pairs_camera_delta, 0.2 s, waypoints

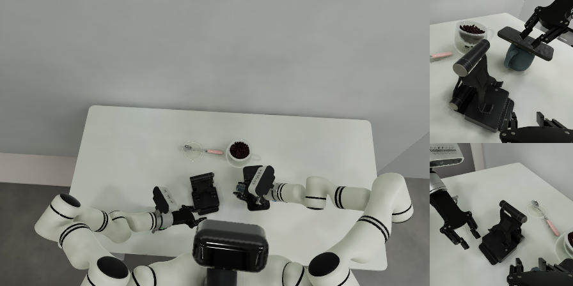R 88 161 1268, -58 6 81, 45 -81 38, 34. L -55 258 1299, 72 4 69, 51 65 -57, 37. Camera 1367, -1 -40 -92

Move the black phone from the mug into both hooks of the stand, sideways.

R: position x=+46 y=-23 z=-9 rotation rx=+0.8 ry=+0.3 rz=+0.1 grip=-1 | L: position x=+19 y=-2 z=-15 rotation rx=-8.1 ry=+5.5 rz=-10.3 grip=+1
